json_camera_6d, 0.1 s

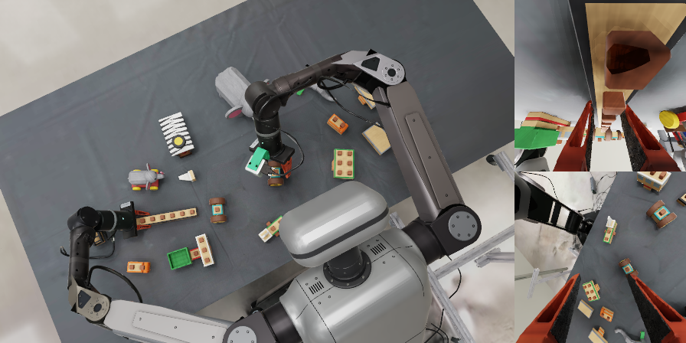R 52 -11 1035, 16 67 73, -79 -36 50, 65. L -353 157 1264, 49 9 86, -18 -96 21, 31. Camera 1281, 0 -21 -98
{"right": {"position": [0.052, -0.011, 1.035], "rotation": [-0.594, 0.656, -0.465, -0.787, -0.356, 0.503], "gripper": 0.065}, "left": {"position": [-0.353, 0.157, 1.264], "rotation": [-0.850, 0.261, 0.458, -0.182, -0.961, 0.210], "gripper": 0.031}}

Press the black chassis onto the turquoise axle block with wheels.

{"right": {"position": [0.052, -0.011, 1.035], "rotation": [-0.595, 0.656, -0.465, -0.787, -0.358, 0.503], "gripper": 0.066}, "left": {"position": [-0.353, 0.155, 1.253], "rotation": [-0.850, 0.262, 0.458, -0.183, -0.960, 0.210], "gripper": 0.018}}
